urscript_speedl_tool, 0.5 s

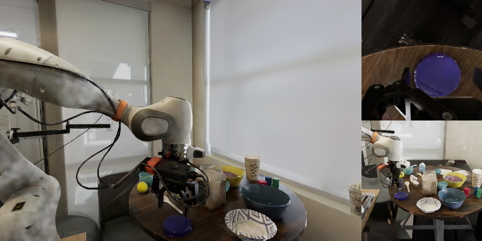R -23 313 518, -4 100 -2, -89 -3 45, 88. Camera 390, 0 6 100, 100 0 0

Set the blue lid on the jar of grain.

speedl(in_tool([0.000, 0.000, 0.001, 0.01, 0.00, -0.01]), a=5)
rq_move(0)
